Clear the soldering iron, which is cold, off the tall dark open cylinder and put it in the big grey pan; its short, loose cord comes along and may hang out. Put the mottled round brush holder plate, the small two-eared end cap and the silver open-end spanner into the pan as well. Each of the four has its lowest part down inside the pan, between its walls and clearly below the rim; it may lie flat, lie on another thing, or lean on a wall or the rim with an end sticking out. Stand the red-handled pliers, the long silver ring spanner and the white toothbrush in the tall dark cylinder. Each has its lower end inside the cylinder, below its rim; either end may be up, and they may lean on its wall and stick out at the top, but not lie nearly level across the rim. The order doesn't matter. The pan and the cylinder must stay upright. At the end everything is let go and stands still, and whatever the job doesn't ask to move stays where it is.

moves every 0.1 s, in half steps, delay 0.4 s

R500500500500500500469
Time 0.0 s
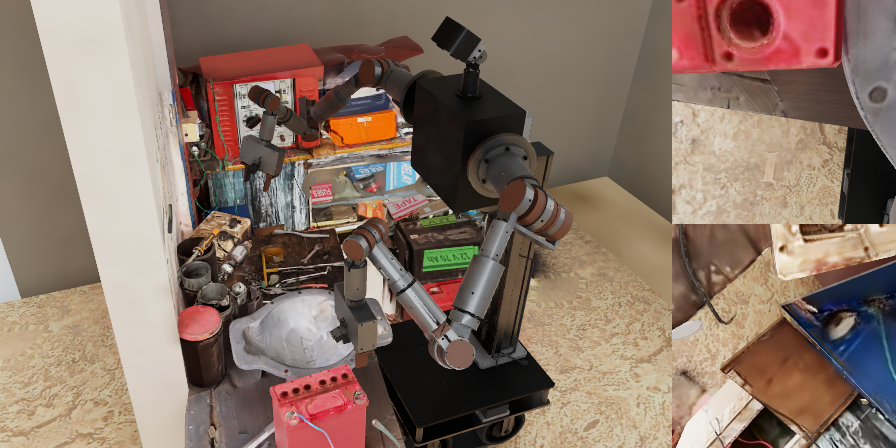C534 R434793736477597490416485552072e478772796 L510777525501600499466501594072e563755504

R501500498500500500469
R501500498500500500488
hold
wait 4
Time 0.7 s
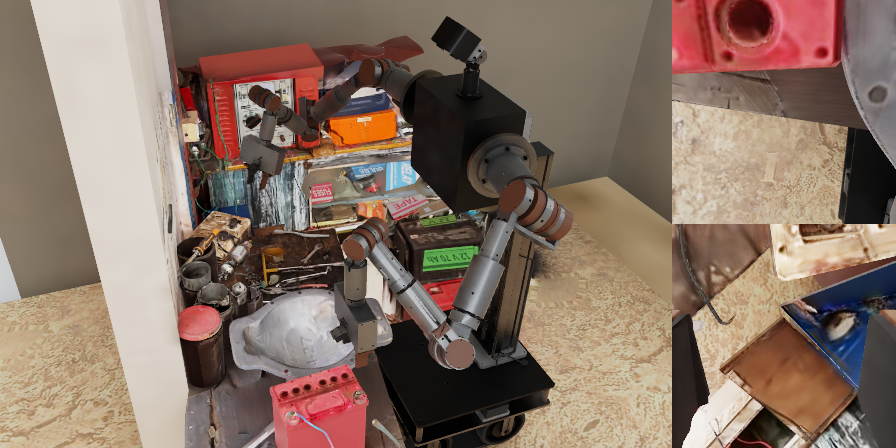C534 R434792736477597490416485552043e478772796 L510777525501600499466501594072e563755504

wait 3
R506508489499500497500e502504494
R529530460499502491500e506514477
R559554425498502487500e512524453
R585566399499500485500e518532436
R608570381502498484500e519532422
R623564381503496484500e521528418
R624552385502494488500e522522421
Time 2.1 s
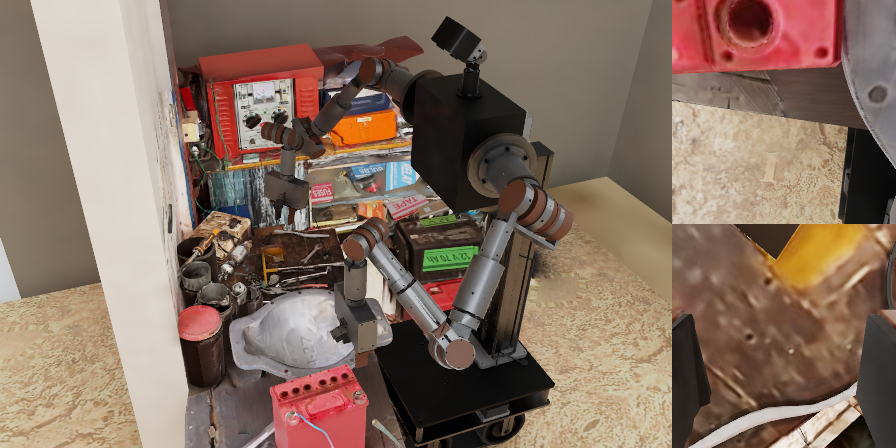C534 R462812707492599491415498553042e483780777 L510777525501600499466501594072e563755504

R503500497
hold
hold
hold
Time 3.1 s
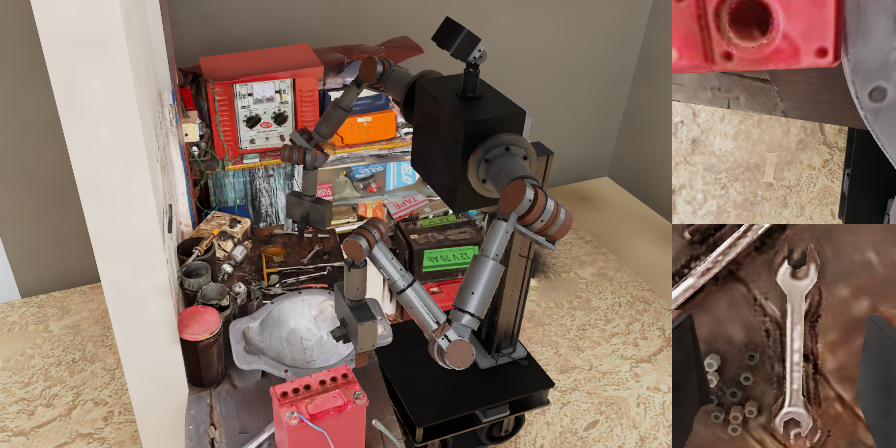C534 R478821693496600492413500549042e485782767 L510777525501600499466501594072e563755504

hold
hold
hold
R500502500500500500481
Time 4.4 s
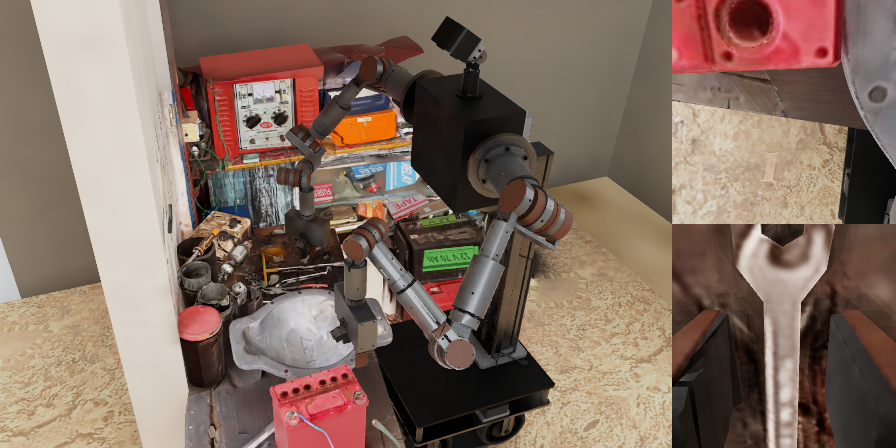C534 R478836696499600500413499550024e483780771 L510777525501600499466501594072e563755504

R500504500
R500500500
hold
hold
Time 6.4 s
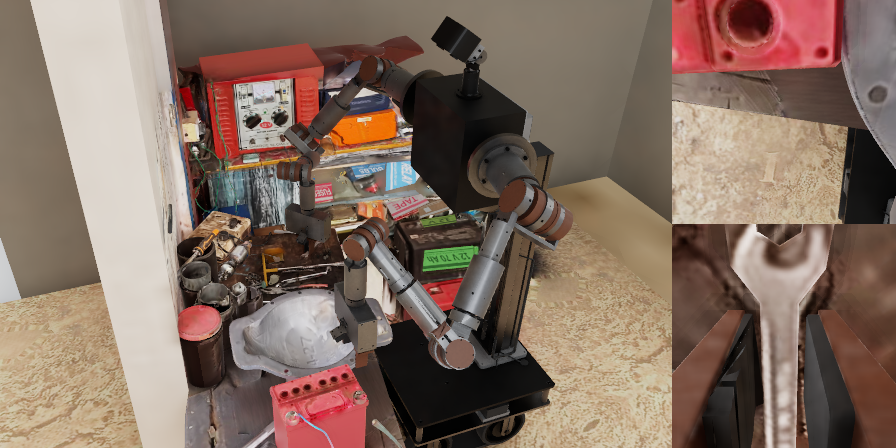C534 R478828695499600499413500549012e481778769 L510777525501600499466501594072e563755504

R502420435481488506490
R502420435481488506490
R502420435481488506490
R502420435481488506490
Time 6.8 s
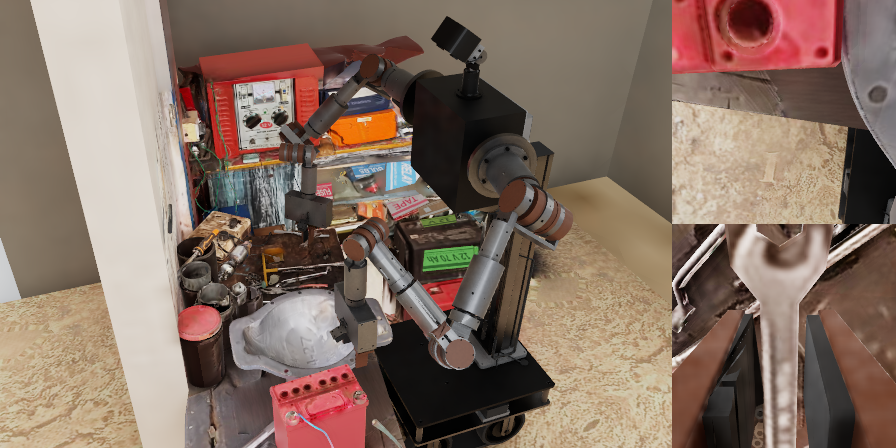C534 R478811683495599487410501543012e477774761 L510777525501600499466501594072e563755504

R500454464490494505490e485474478
R499488491e488486498
hold
hold
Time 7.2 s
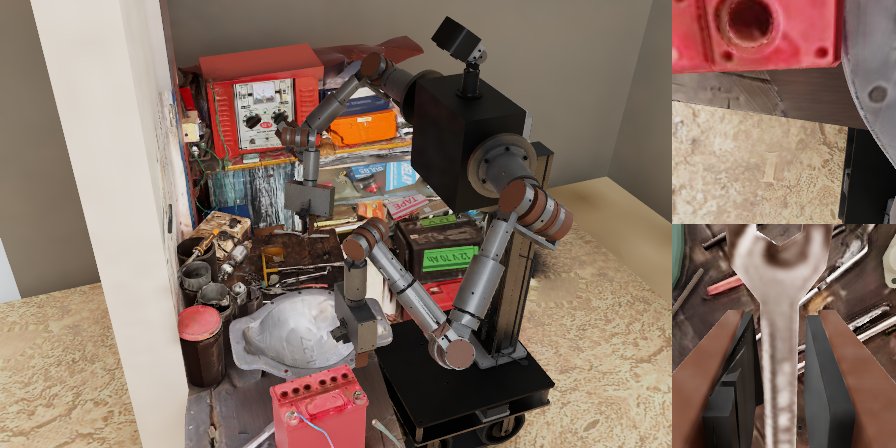C534 R479794669493596472406503534012e474769751 L510777525501600499466501594072e563755504

hold
hold
R499500491e501500498
R496496469496498499490e501496485
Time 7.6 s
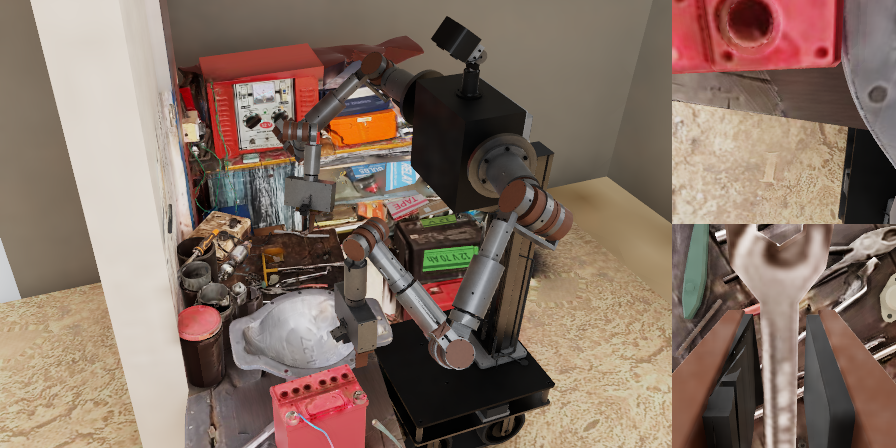C534 R479789665492595469405503532012e472766748 L510777525501600499466501594072e563755504

R494490440491496497490e502492471
R492484414489496496490e506486453
R492482393487496495490e509480439
R492478374485496495490e512474430
R492476363484496497490e516466421
R496474356483494500490e521462418
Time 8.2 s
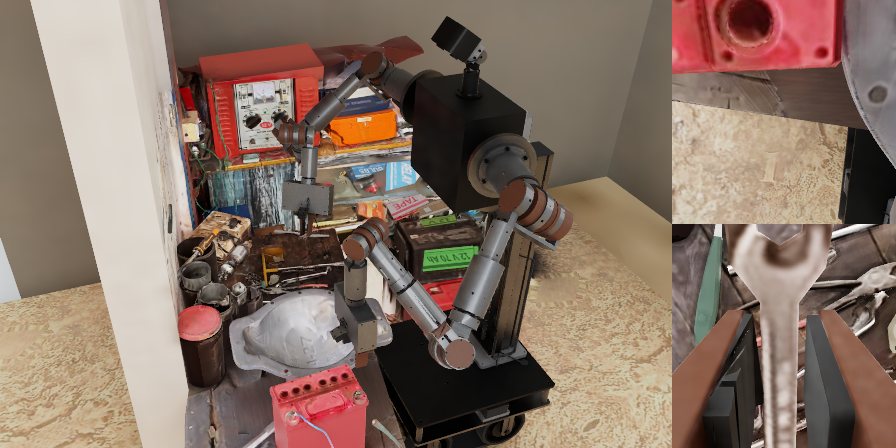C534 R478788656494593465405506530012e472764744 L510777525501600499466501594072e563755504

R503476355485492501490e526456414
R509478357485492501490e533452414
R514480367485492505490e535450419
R517486376488492509490e540448425
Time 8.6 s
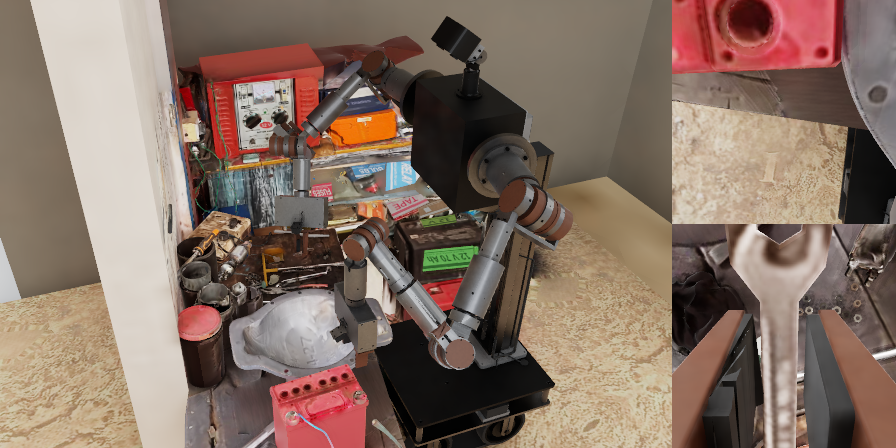C534 R476783628498588453404512526012e475758728 L510777525501600499466501594072e563755504

R520490390492494510490e543446428
R522494404492494510490e542448436
R525494418494492511490e540452446
R525500435497494509490e540460455
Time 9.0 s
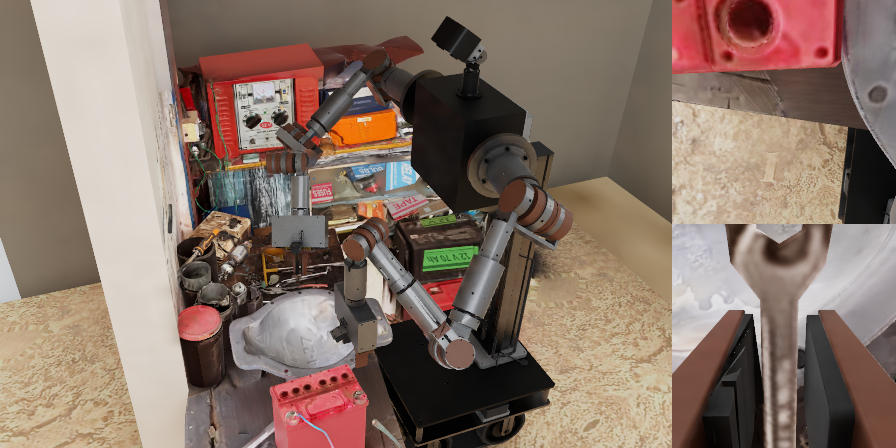C534 R477779598498582443403511519012e482748711 L510777525501600499466501594072e563755504

R522500450497494509490e534468465
R516500467497496508490e523476476
R511500481e515486486
R505500493e506494494
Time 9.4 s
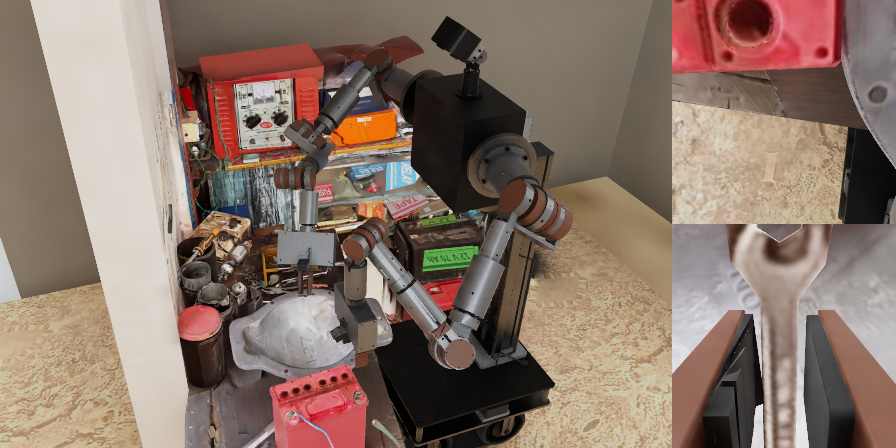C534 R481778578495579439401505514012e490738698 L510777525501600499466501594072e563755504

hold
hold
hold
hold
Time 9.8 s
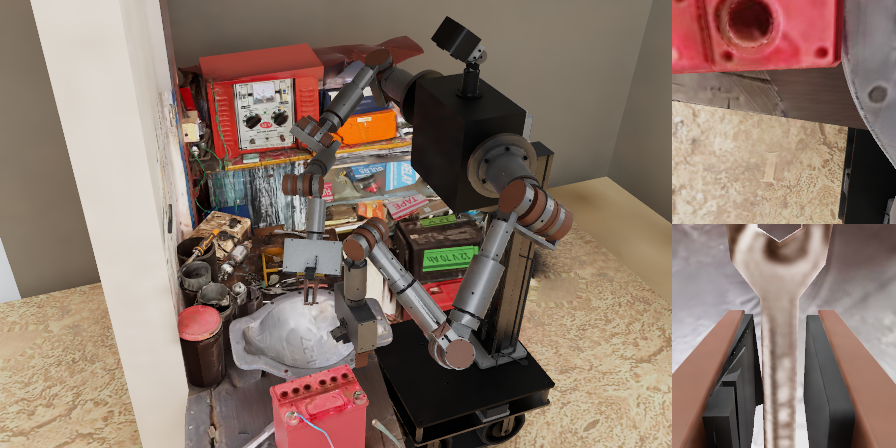C534 R484779571493578438401500512012e495734693 L510777525501600499466501594072e563755504

R499512497497498501490
R498522493495498502490
R500528494
R499528496496500501490
R500528494
R499530496496500501490
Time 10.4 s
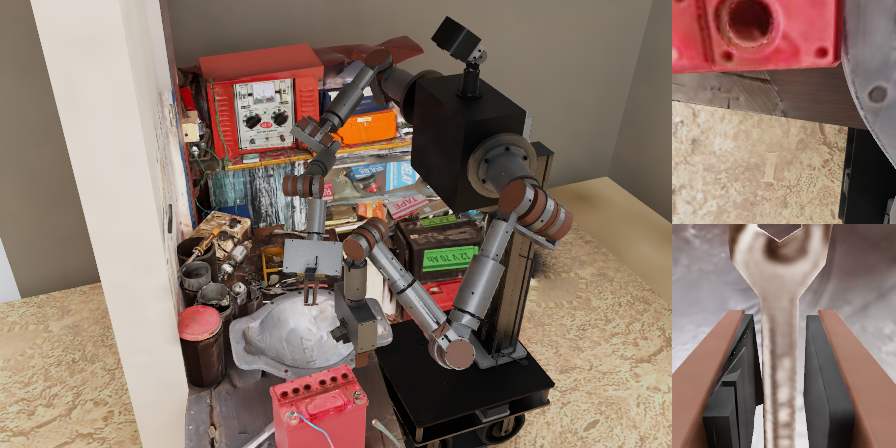C534 R484779570493576436401500511012e495735694 L510777525501600499466501594072e563755504

R501516496e494504506
R501518498498500499490e494500504
R498524495497500501490
R498526493496500501490
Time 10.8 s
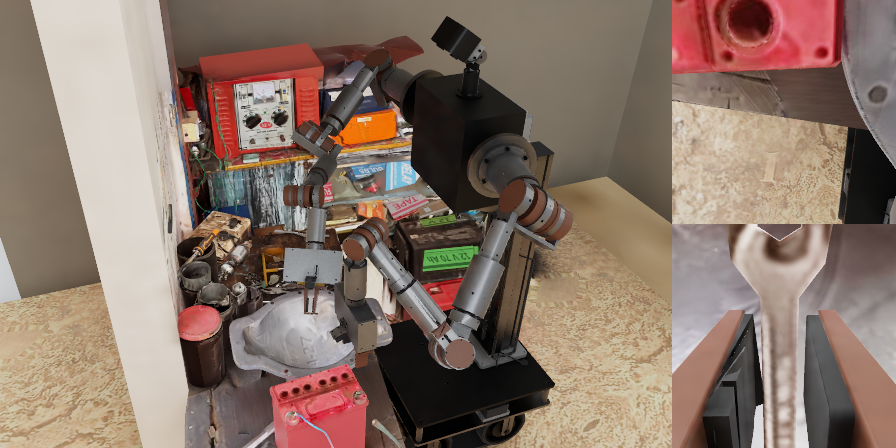C534 R484785569492574433401500511012e496738694 L510777525501600499466501594072e563755504

R499528496496500501490
R501528496496500501490
R502528494496498501490
R501516496
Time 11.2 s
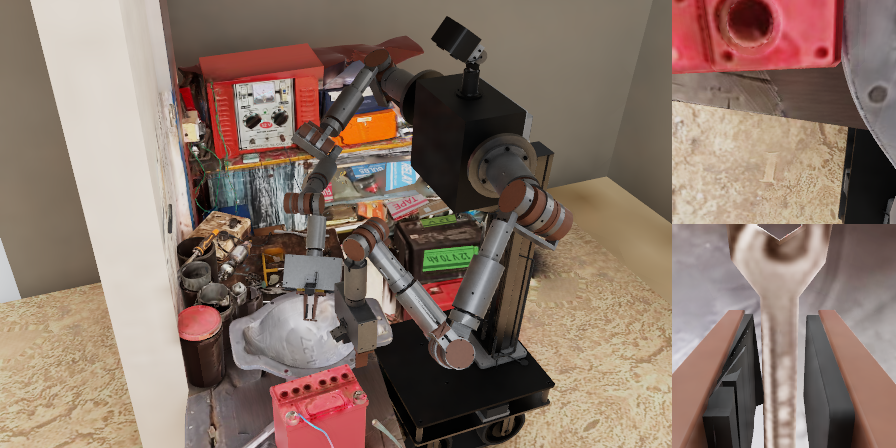C534 R483790568492572431401499511012e496740695 L510777525501600499466501594072e563755504

R500518500498500499490
R499524497
R501530498497500501490
R501528498
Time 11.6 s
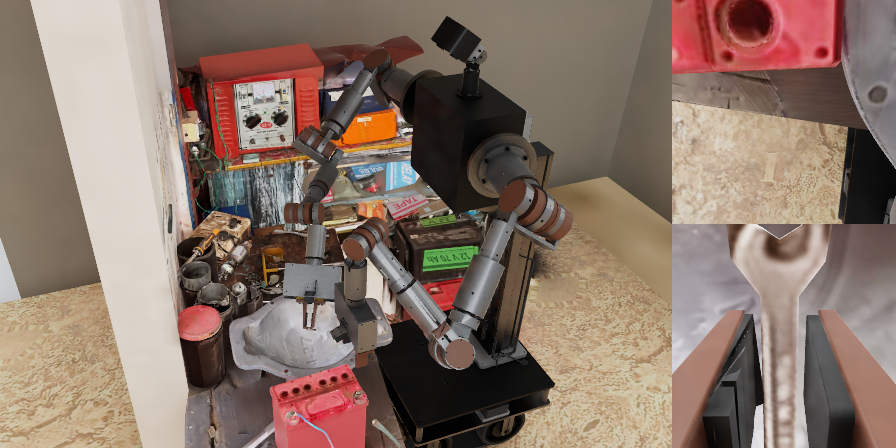C534 R483796567492570429401499510012e498743696 L510777525501600499466501594072e563755504

R502520501
R502512501
R500510500
R500506500500500500515
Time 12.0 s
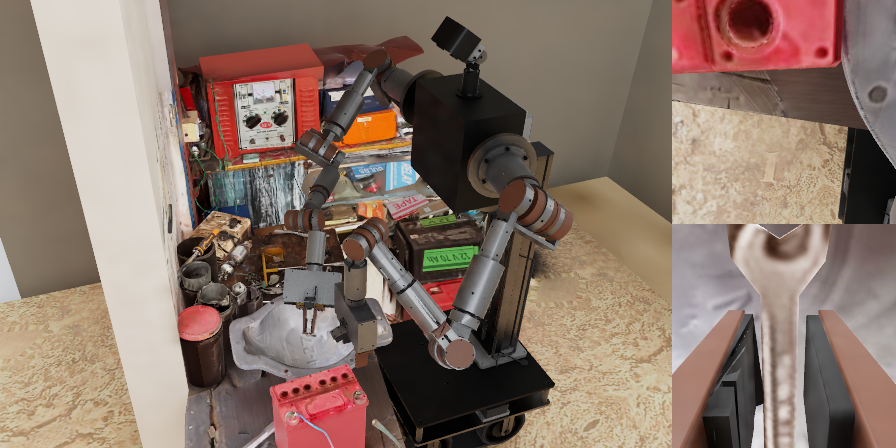C534 R483800566491568427401498510012e499745696 L510777525501600499466501594072e563755504

R500502500500500500515
R500500500500500500506
hold
hold
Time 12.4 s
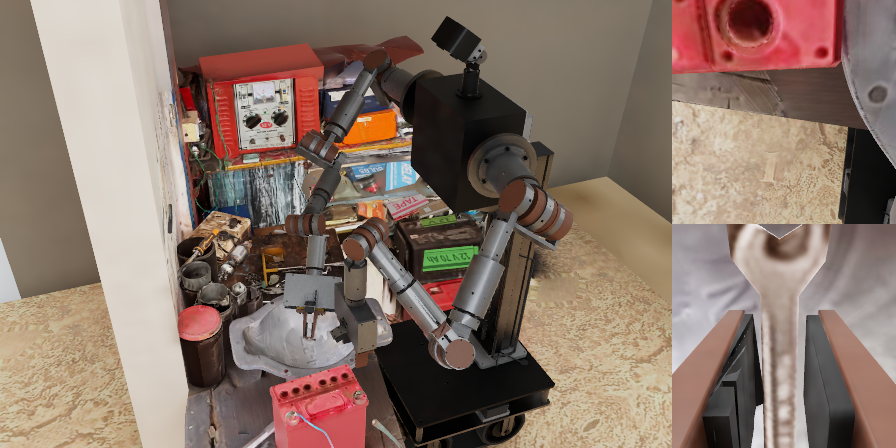C534 R483803566491568427401498510016e500745696 L510777525501600499466501594072e563755504

hold
R502488501
R501476503
R500442517500500500533
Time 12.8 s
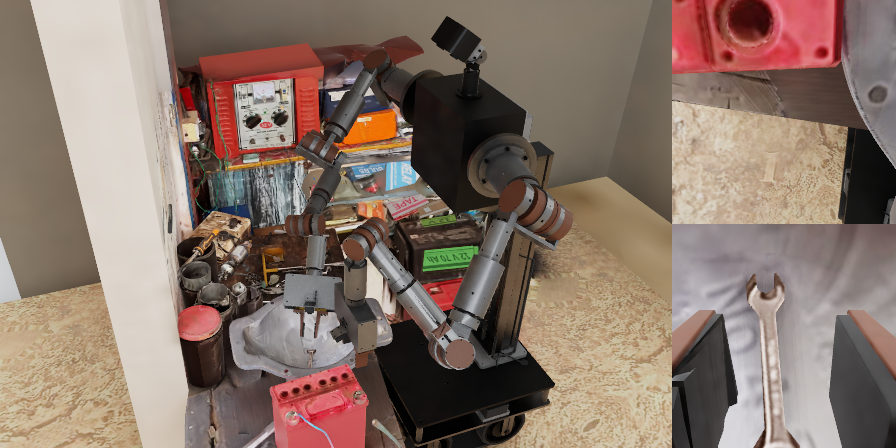C534 R483803566491568427401498510027e500745696 L510777525501600499466501594072e563755504

R503410533500500500533e436494537
R504410554497500501513e423500555
R501432579
R506434583
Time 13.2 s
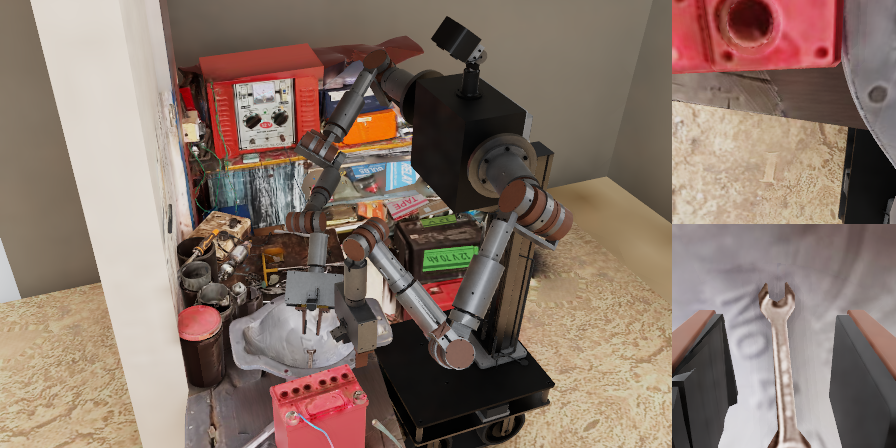C534 R484799567492568428401500510037e498746697 L510777525501600499466501594072e563755504

R508432584
R504436584
R504434584
R502462547
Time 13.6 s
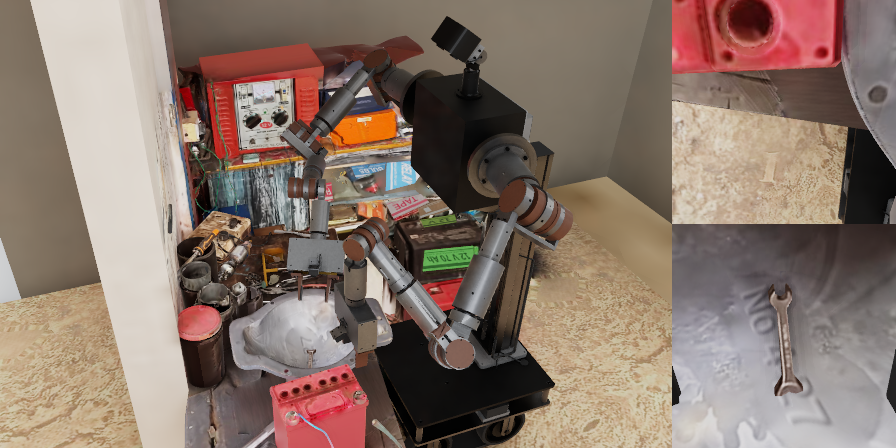C534 R486781580492568427401500511060e483746709 L510777525501600499466501594072e563755504

R497492509
hold
hold
R480516510506508496500e498502506
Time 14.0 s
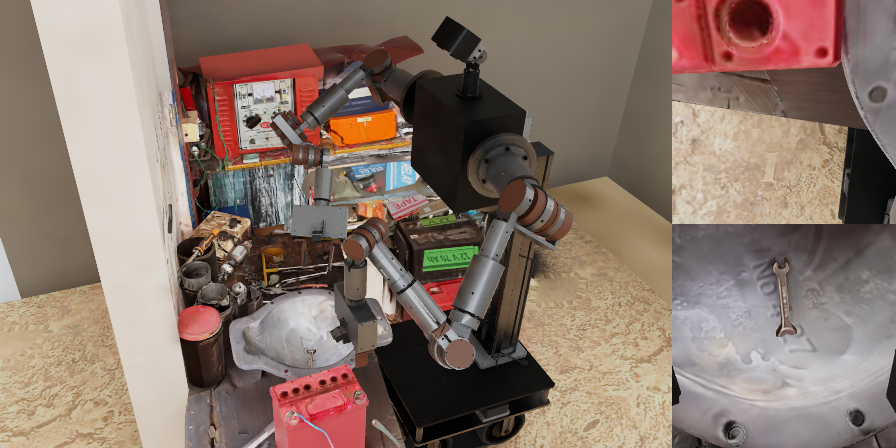C534 R487769598492569428401499510060e473746720 L510777525501600499466501594072e563755504

R423564543518528485500e490510522
R363618591531554473500e480518544
R327656644542576466500e477522560
R324668690548588462500e476524568
R344660716549590464500e477524570
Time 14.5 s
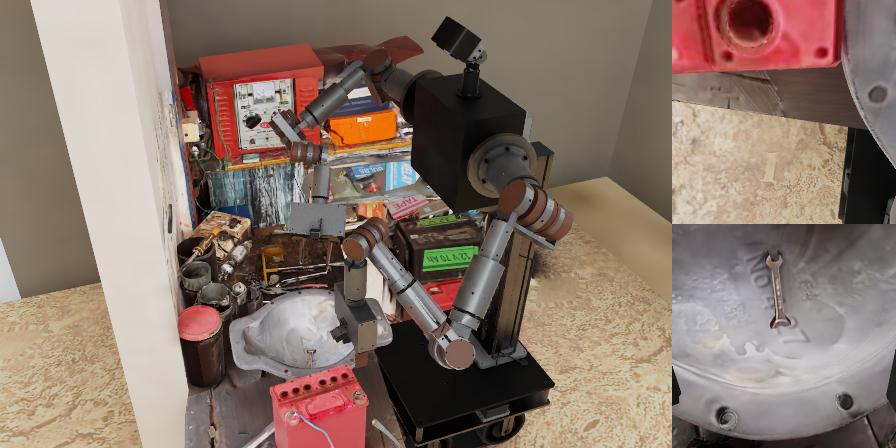C534 R483772600490571431401502516060e472746722 L510777525501600499466501594072e563755504

R381632714544582471500e481518565
R422594676533566478500e487514553
R456556612521540488500e492508533
R485520541508516496500e498502512
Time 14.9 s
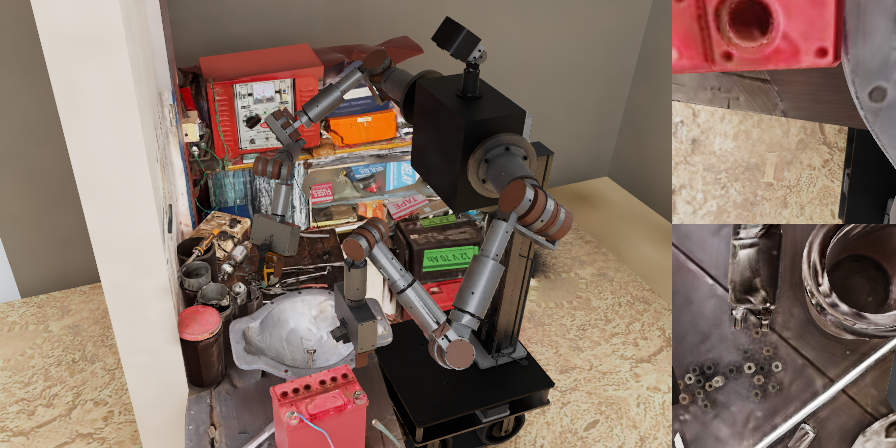C534 R448804634481593467430511570060e467751734 L510777525501600499466501594072e563755504

R499502508
hold
hold
hold
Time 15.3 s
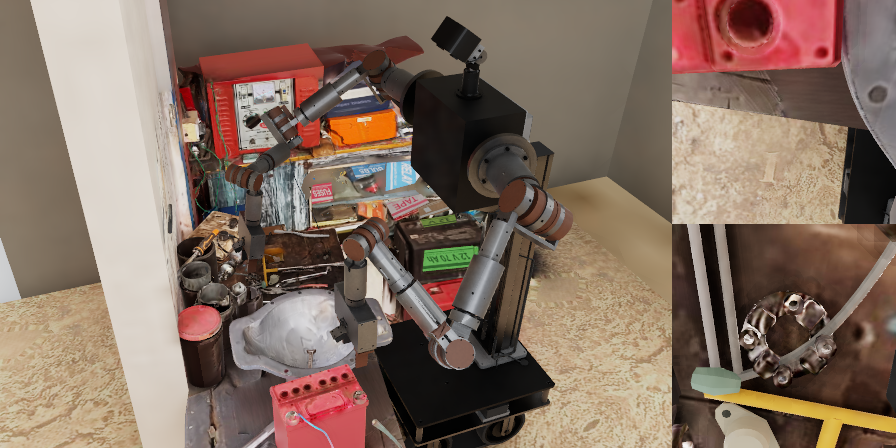C534 R433822666486599496466499594060e464753744 L510777525501600499466501594072e563755504

hold
R504512501502508494500
R508524503504516489500
R509526503503518486500
R506516502501512492500
R502516501501508496500
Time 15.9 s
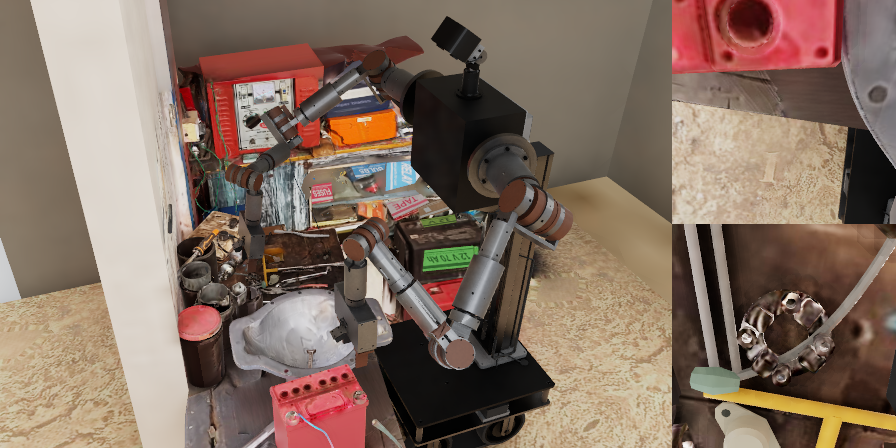C534 R433822666487599496468500595060e465753743 L510777525501600499466501594072e563755504

R504524501502508494500
R506526502502508494500
R504528501502508494500
R504528501500510494500
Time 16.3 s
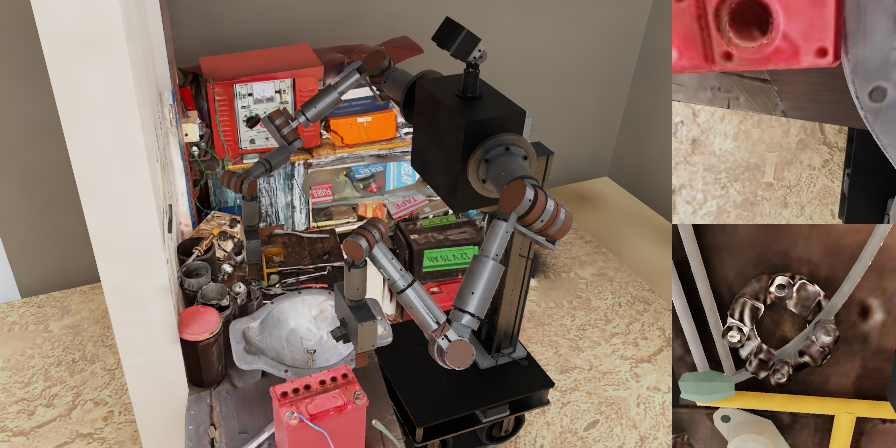C534 R434827667494600499478500598060e466754740 L510777525501600499466501594072e563755504

R504516499501506496500
R502508501
R501508498
R500506500500500500460
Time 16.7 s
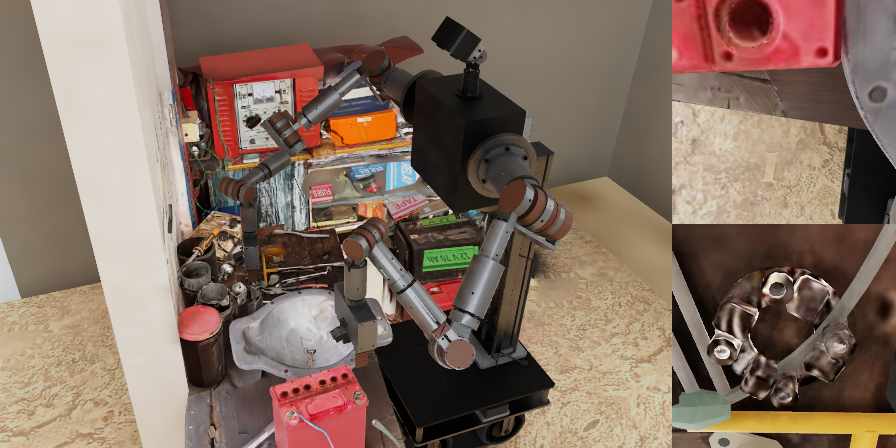C534 R435833667498600500484500599060e468755738 L510777525501600499466501594072e563755504

R502502501500500500460
R500500500500500500460
R500500500498498499460
R500500500500500500460
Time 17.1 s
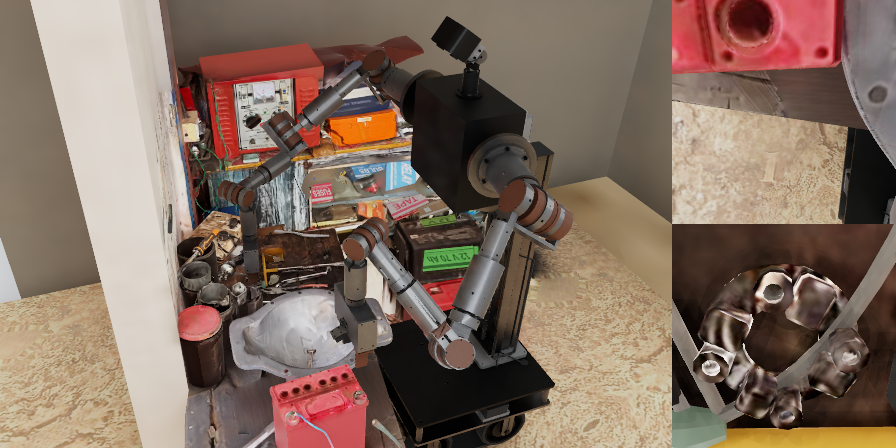C534 R435835667500600501486499599051e468755737 L510777525501600499466501594072e563755504

R500490500
R501476498
R502442494498496499490
R504410489497492501490
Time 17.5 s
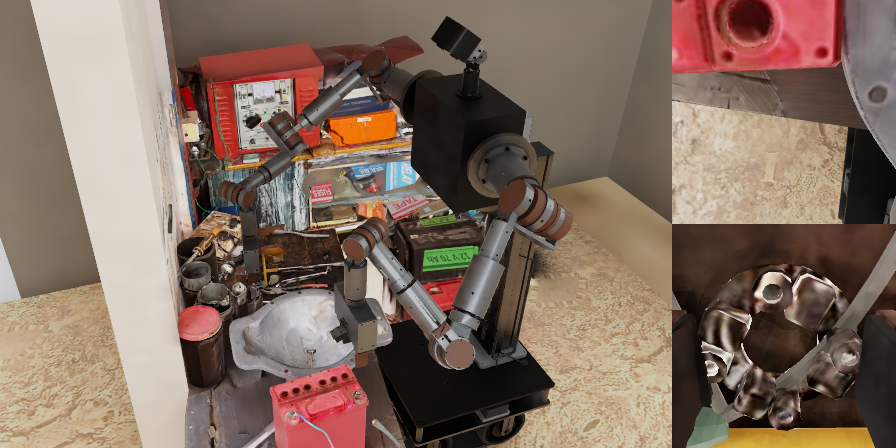C534 R435835667500600501486499599042e468755737 L510777525501600499466501594072e563755504

R508408473494484506490
R514410456491476507490
R519414452493472508490
R521412448490470509490
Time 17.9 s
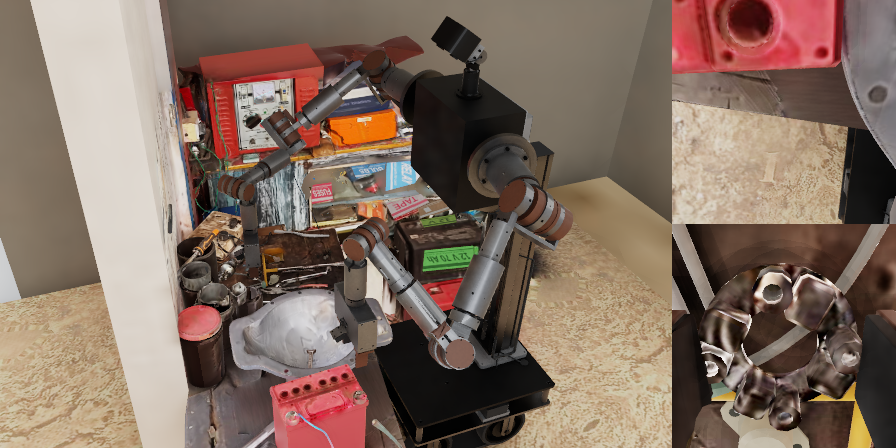C534 R437827667500600501484499599041e467753737 L510777525501600499466501594072e563755504

R521416448490472509490
R521416448493472508490
R513452471494484504490
R503488492
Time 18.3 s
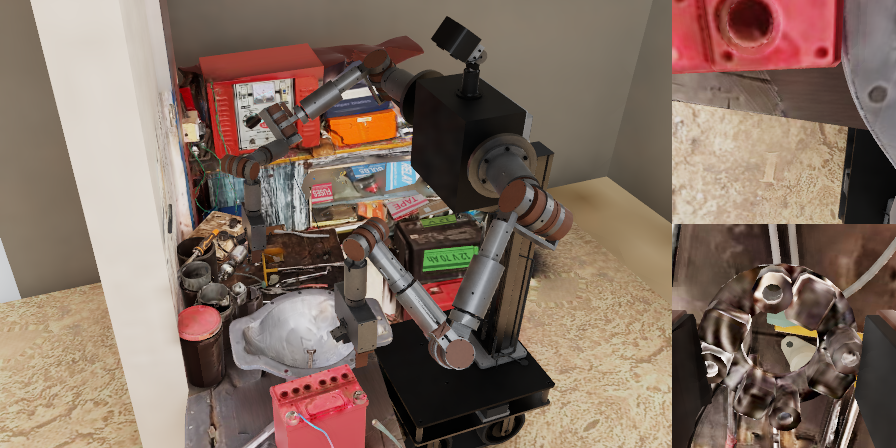C534 R440807658495600494467504594041e464747735 L510777525501600499466501594072e563755504

hold
hold
hold
R501498490500496500490e503498492
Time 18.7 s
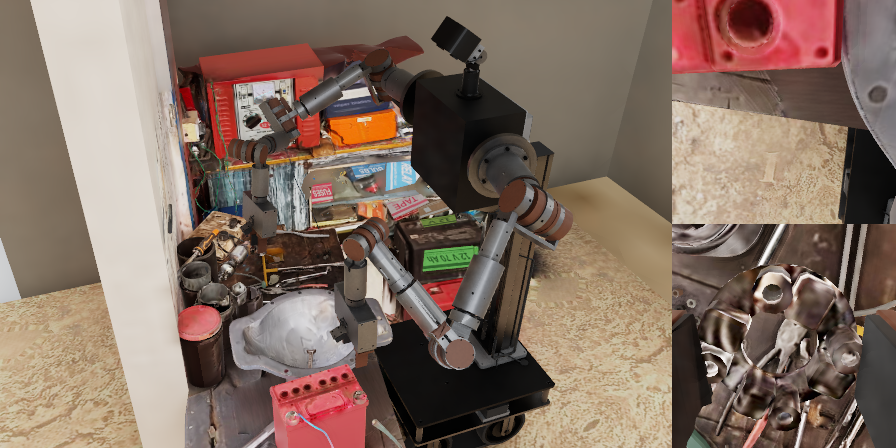C534 R444793649492599488452507587041e463741731 L510777525501600499466501594072e563755504

R512496460495484502490e511496476
R529492423488470504490e519494458
R545484393485460505490e530488441
R558478372484452509490e541482427
R576474357481446512490e550480420
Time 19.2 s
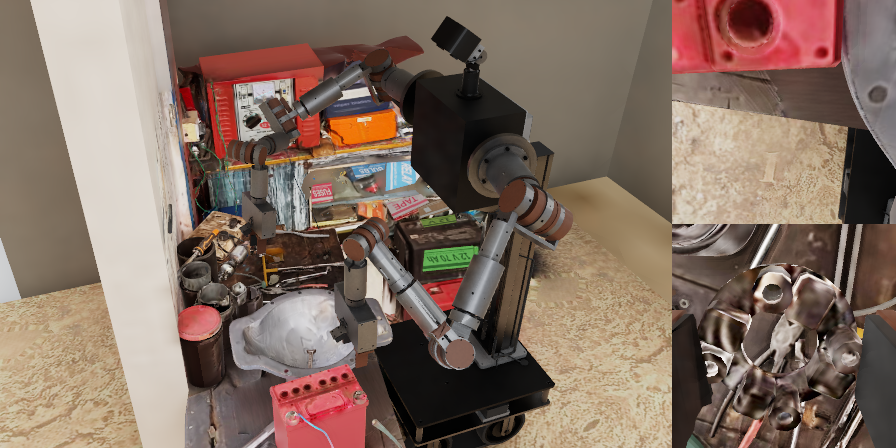C534 R444794648492599488450507586041e464741730 L510777525501600499466501594072e563755504

R585470358480444514490e555478422
R594468362481444517490e562476422
R599468372481446517490e563474429
R597470388483450517490e560476439
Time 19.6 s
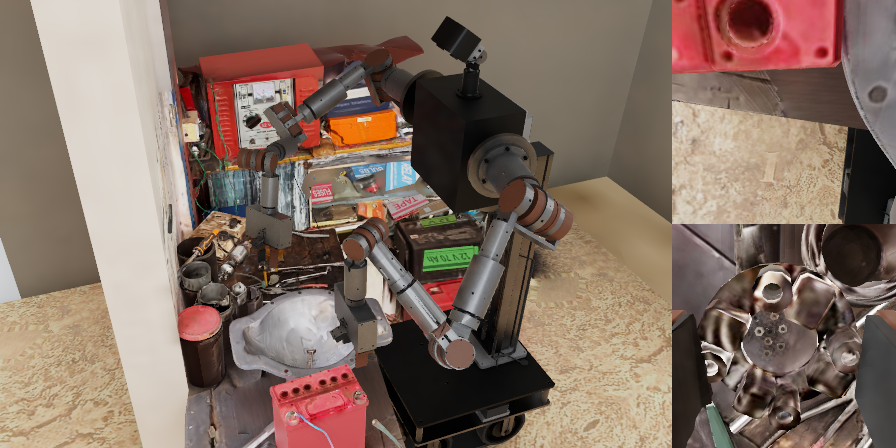C534 R454791624493596473424512564041e471739718 L510777525501600499466501594072e563755504

R582474413488460517490e552478450
R568480435489470513490e543482464
R538488465493482508490e524492481
R515494486499494502490e512496491
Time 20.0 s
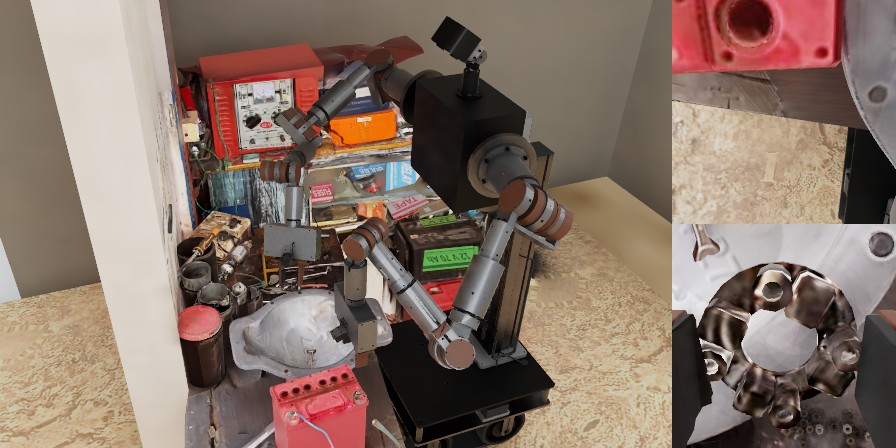C534 R473784595495590457403507525041e483734702 L510777525501600499466501594072e563755504

R503498497
hold
hold
hold
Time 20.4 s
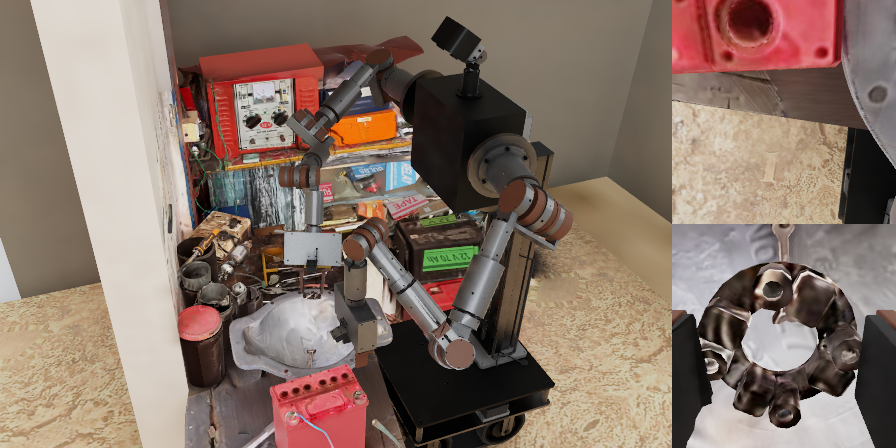C534 R485780583497587450400500505041e490731696 L510777525501600499466501594072e563755504

R500512500
R500524500
R500528500
R501528498
R501528498
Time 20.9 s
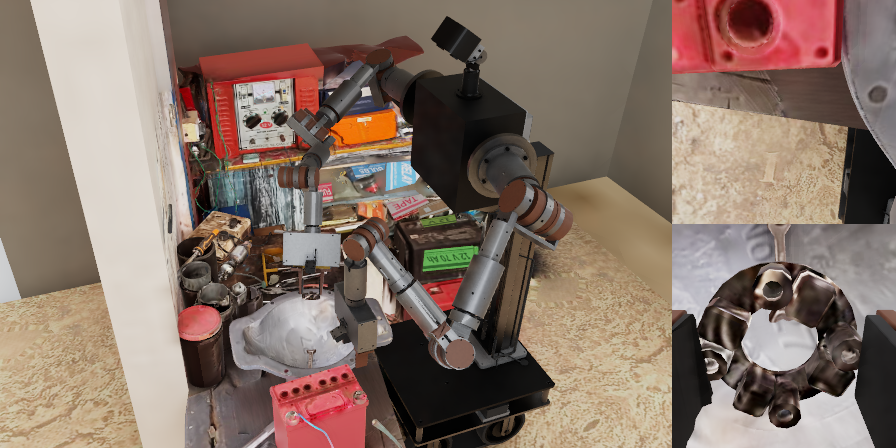C534 R484781583497587450400500506041e491731695 L510777525501600499466501594072e563755504

R500530500
R500528500
R502526501
R501526498
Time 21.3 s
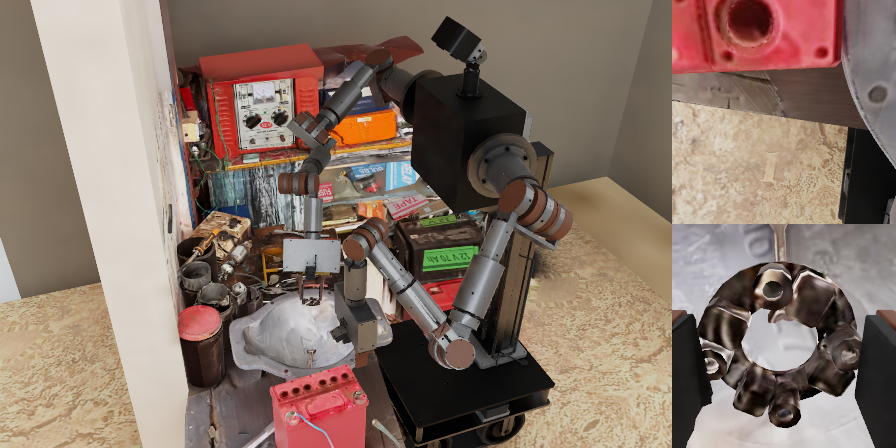C534 R484786582497587450400500506041e492733695 L510777525501600499466501594072e563755504

R501528498e503496497
R500528500e503496497
R497528501
R500528500502500501490
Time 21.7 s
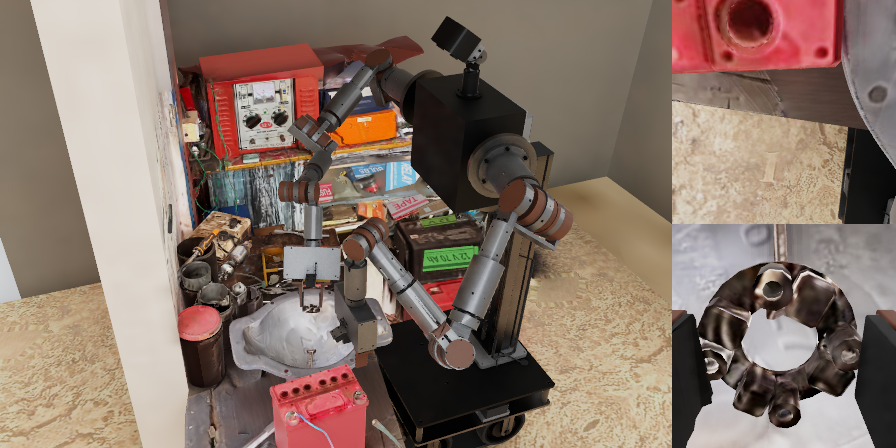C534 R484792582497587450400500506041e493735695 L510777525501600499466501594072e563755504

R502528501
R502528501
R500526500
R500520500
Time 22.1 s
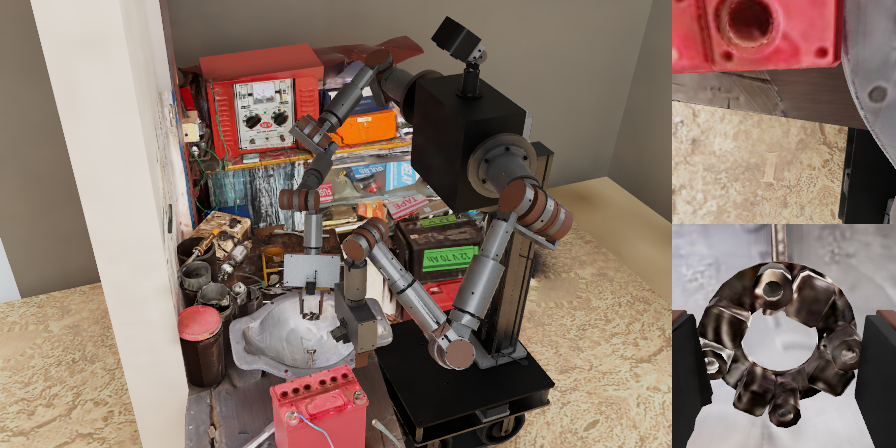C534 R484798582497587450400500506041e494736695 L510777525501600499466501594072e563755504

R502516501
R500508500502500501514
R500502500502500501514
R501498498500500500509
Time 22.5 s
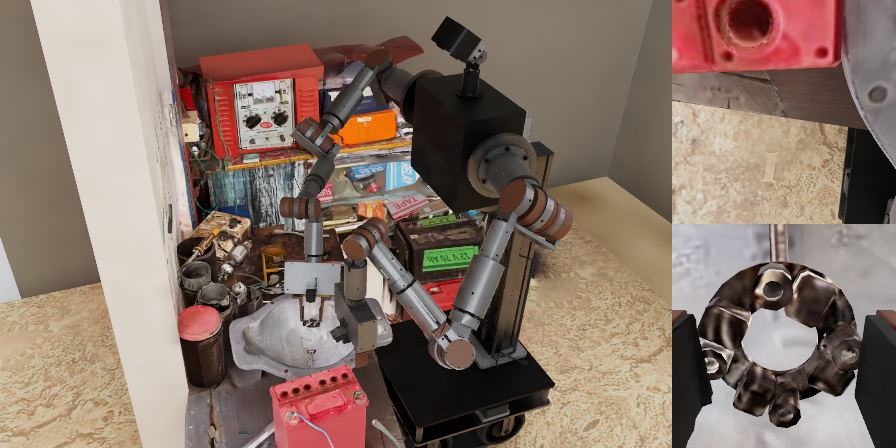C534 R484803582497587451400499505041e495737695 L510777525501600499466501594072e563755504

hold
hold
hold
R501488503
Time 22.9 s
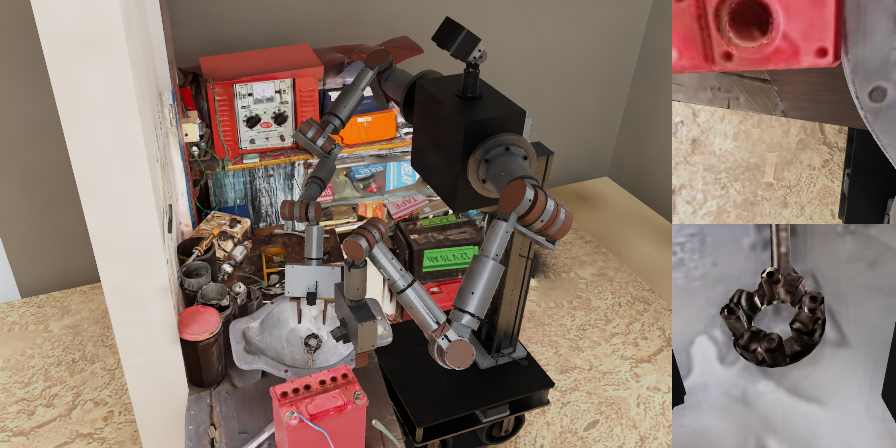C534 R484805582497587452400499506056e496737694 L510777525501600499466501594072e563755504

R501476503
R499450510500500500483
R499428521500500500483
R499430538498500499494
R501444558
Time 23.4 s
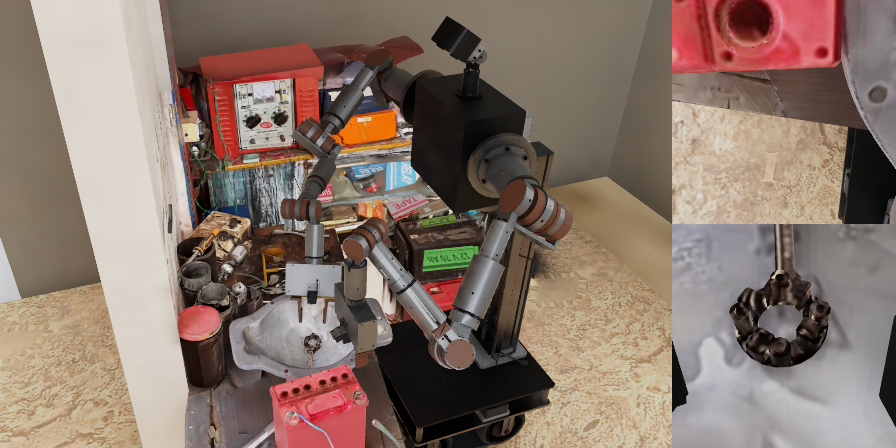C534 R485803582497587451400499505056e495737695 L510777525501600499466501594072e563755504

R500450566
R499456568
R502454566
R499454568
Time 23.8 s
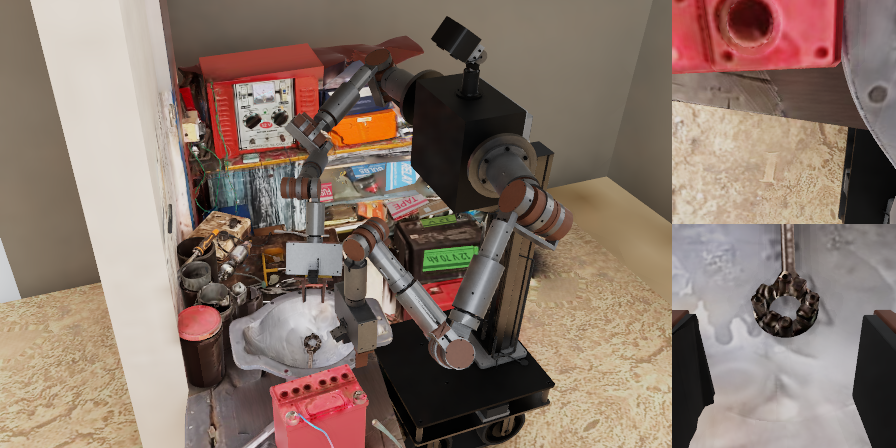C534 R486789588497587451400500505040e487737700 L510777525501600499466501594072e563755504

R497474537e471490528
R495494507e488490509
hold
hold
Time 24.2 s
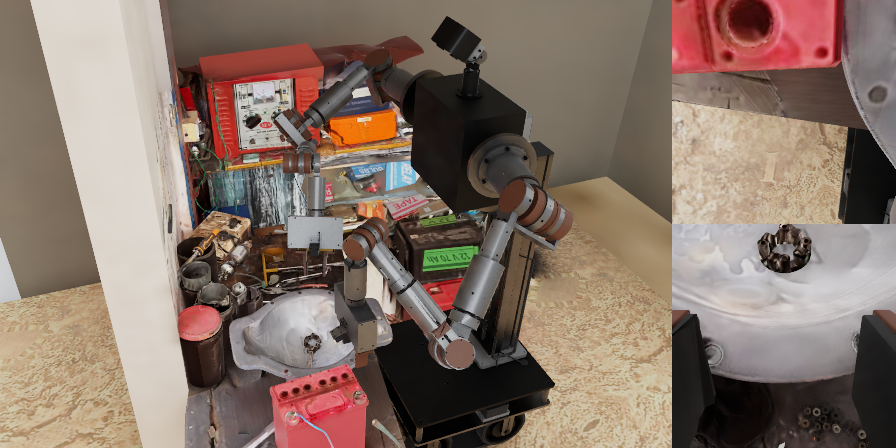C534 R486779603497587451400500505040e477739711 L510777525501600499466501594072e563755504

hold
R494508506502500501500e498504506
R475526523505496504500e491512518
R453548547511490506500e483524534
